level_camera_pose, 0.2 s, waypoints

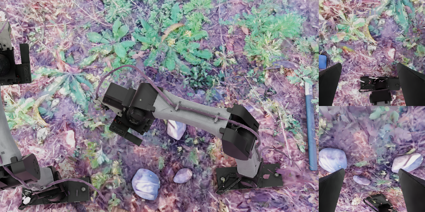R -52 1164 332, -20 98 3, 46 7 88, 86. L -397 984 425, -5 90 44, 100 1 10, 87. Camera 1472, 0 94 33, 100 0 0
R487791333480598503546507588086 L401746356495590544600501510087

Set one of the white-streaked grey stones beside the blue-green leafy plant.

R491793311484598493549514586087
